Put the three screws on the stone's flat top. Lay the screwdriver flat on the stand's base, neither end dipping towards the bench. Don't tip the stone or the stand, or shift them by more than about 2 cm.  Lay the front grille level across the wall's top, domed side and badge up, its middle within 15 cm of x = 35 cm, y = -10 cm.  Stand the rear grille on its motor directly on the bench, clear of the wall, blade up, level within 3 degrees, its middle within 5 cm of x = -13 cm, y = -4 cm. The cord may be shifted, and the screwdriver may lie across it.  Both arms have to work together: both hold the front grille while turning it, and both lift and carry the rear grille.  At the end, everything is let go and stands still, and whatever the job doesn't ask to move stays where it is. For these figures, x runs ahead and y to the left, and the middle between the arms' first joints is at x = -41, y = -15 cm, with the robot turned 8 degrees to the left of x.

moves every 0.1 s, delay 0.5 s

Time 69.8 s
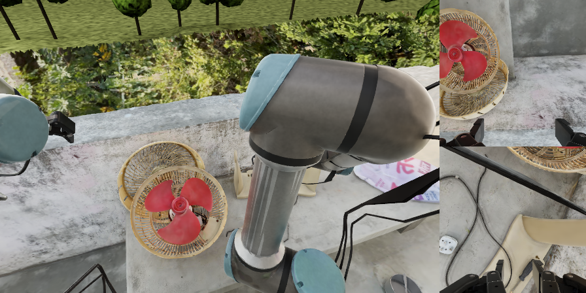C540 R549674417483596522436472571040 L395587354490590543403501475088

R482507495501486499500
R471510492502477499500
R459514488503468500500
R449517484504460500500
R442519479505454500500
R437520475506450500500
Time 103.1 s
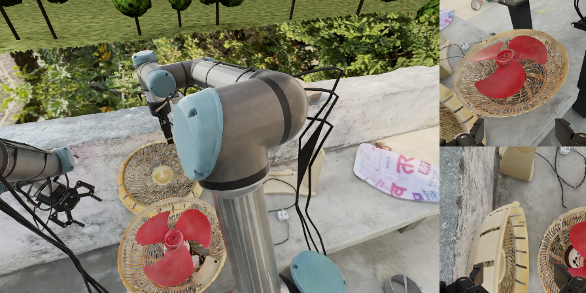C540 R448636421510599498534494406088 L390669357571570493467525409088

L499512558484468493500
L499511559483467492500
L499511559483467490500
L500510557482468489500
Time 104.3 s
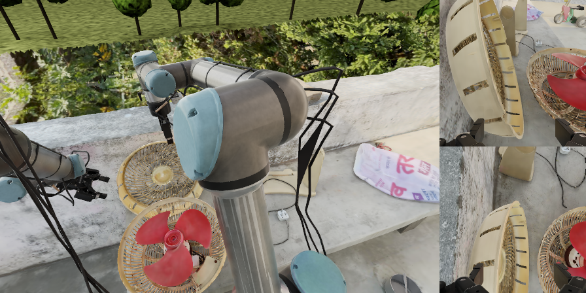C540 R448636421510599498534494406088 L388675391577561521532492406088

L500502504498498498500
L500502502
hold
hold
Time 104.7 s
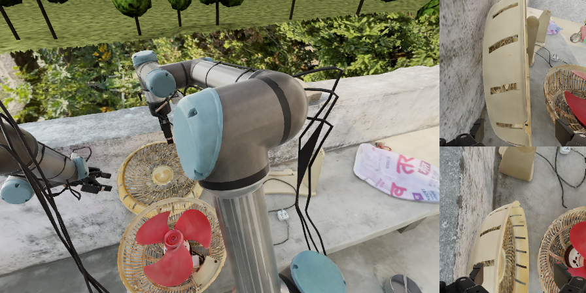C540 R448636421510599498534494406088 L388676399578557527545480413088

hold
hold
hold
hold
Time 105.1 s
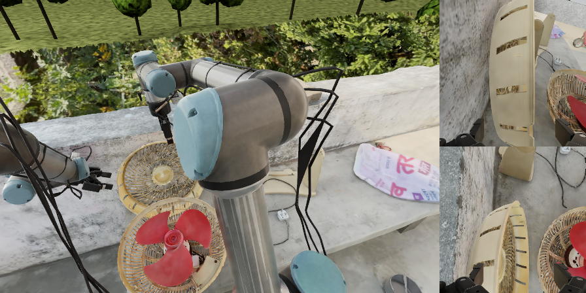C540 R448636421510599498534494406088 L388676400578556528546478414088

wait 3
L501501501
L503503503
L505506506
L507509508
L508509508
L509509508
L509509507
L510508506
L508507504
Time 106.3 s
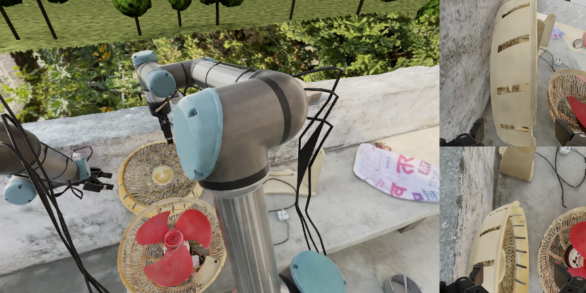C540 R448636421510599498534494406088 L388677401578555528546477414088

L508507503
L508506502
L508506502
L508506502
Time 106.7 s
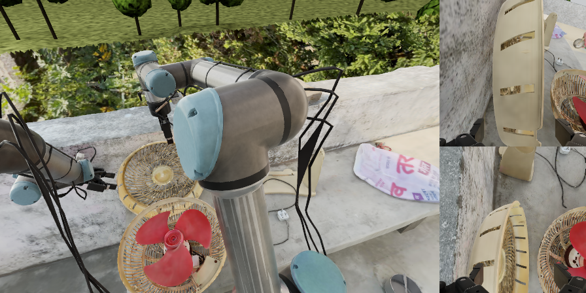C540 R448636421510599498534494406088 L390679403578555528546477414088

L507505502
L507505501
L506504501
L506504501
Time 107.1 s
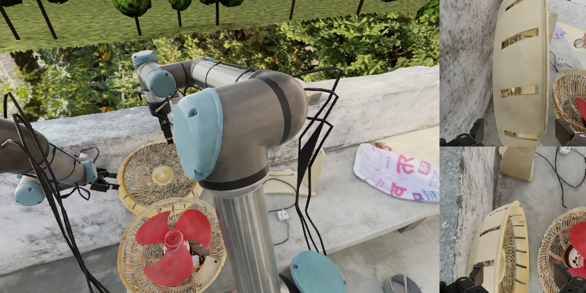C540 R448636421510599498534494406088 L392681404578555528546477414088

L505504501
L505503501
L505503501
L505503501
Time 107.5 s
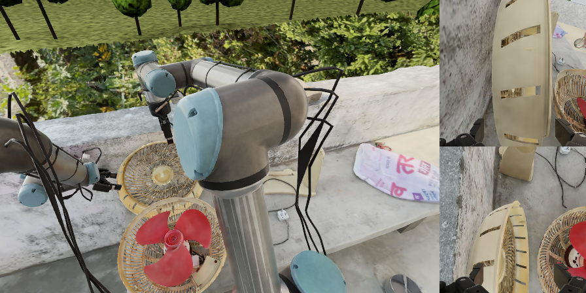C540 R448636421510599498534494406088 L394682404578555528546477414088

L504503501
L504503501
L503502500
L503502500
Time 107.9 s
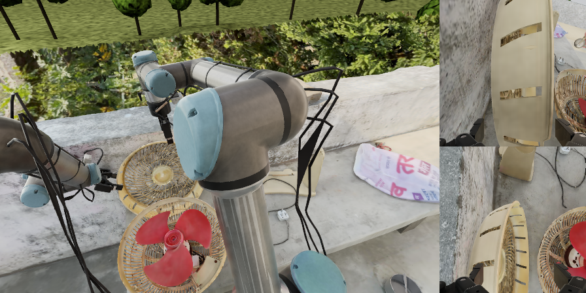C540 R448636421510599498534494406088 L395683405578555528546477414088

L503502500
L504503500
L504503501
L504503501
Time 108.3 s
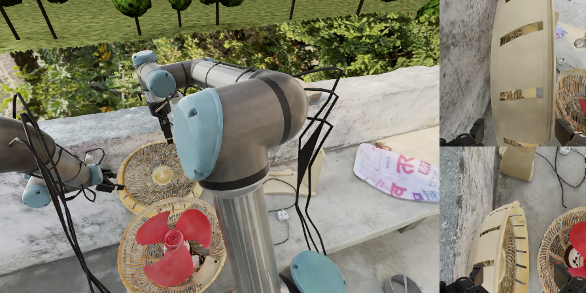C540 R448636421510599498534494406088 L396683405578555528546477414088

L504502501
L503502500499501500460
L502501500499501500460
L501501499500500500460
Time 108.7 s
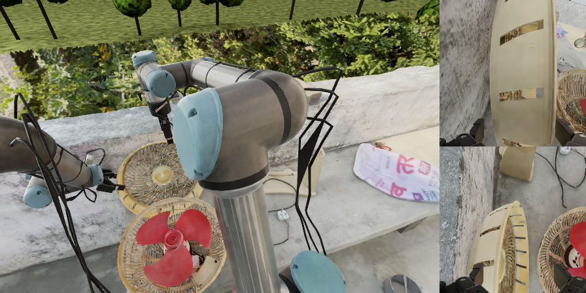C540 R448636421510599498534494406088 L396684405578555528546477414088

hold
L500500500500500500460
L500501500500500500460
L500500500500500500460
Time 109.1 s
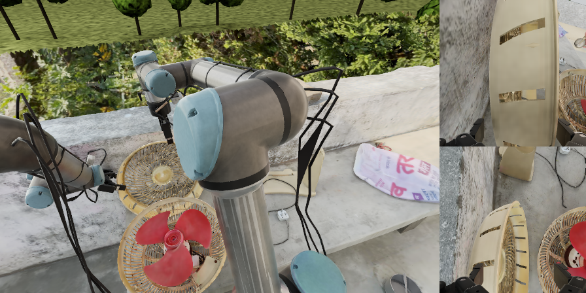C540 R448636421510599498534494406088 L397684405578555528546477414088

L500501500500500500460
hold
hold
L500500500
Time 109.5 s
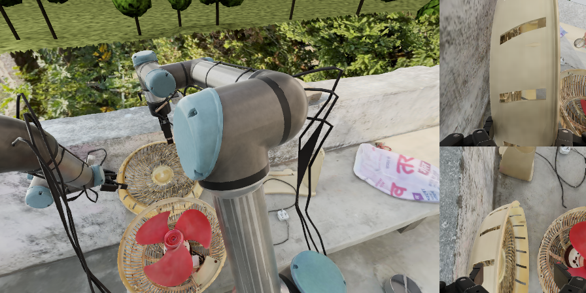C540 R448636421510599498534494406088 L397684405579556527546477414065

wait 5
L501499497501500501490
L502498495503500501490
L503497492504500502490
L503497491505500502490
L503497490505500502490
L503497491505500502490
L503497491504500502490
L503497492504500502490
